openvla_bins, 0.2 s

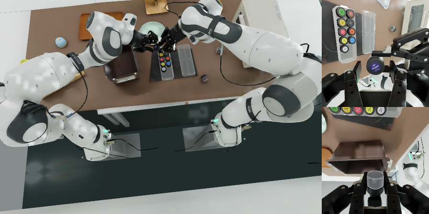R -6 -306 970, -66 33 67, 19 94 -28, 33. L -27 -306 954, 70 7 71, 69 -32 -65, 57. Camera 1086, -1 -28 -96

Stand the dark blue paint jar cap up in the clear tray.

128 128 128 128 128 128 0 128 128 128 128 128 128 48
